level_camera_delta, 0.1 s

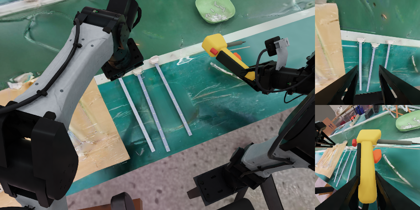R 260 557 355, -69 51 50, 71 41 57, 31. L -74 560 362, 5 96 27, 87 -18 46, 46. Camera 695, 3 91 41, 100 -3 0

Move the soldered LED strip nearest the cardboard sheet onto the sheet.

R540529503531486473469 L490550499492506521498
